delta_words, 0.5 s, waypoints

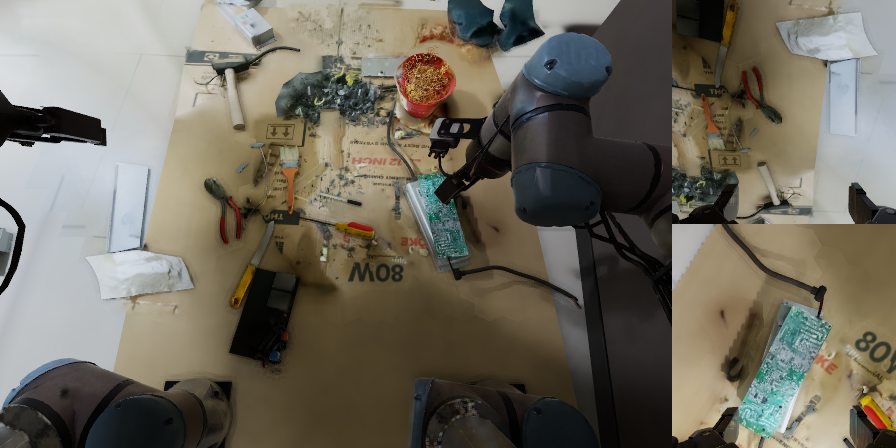R 237 562 315, -2 100 9, -83 3 -56, 87. L -354 359 277, -2 89 46, -100 -2 0, 88. Camera 779, 0 92 39, 100 0 0

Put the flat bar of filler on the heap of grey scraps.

R right 66 up 59 away 3 tipaway 3 cw 23 tipleft 2 open 1
